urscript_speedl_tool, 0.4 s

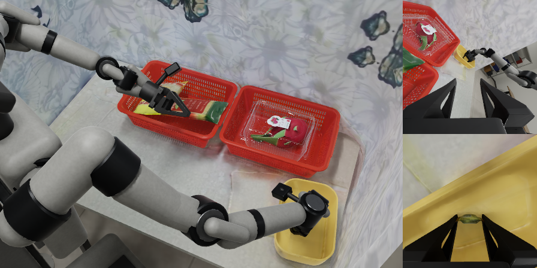R 283 1081 513, -9 99 6, 66 1 75, 48. L -42 866 750, 86 26 -44, -11 -75 -66, 49. Camera 1101, 0 79 61, 100 0 0

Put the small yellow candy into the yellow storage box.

speedl(in_tool([-0.002, -0.001, -0.001, 0.00, 0.00, 0.00]), a=5) # right
rq_move(134) # right
speedl(in_tool([0.000, 0.000, 0.000, 0.00, 0.00, 0.00]), a=5) # left
rq_move(114) # left
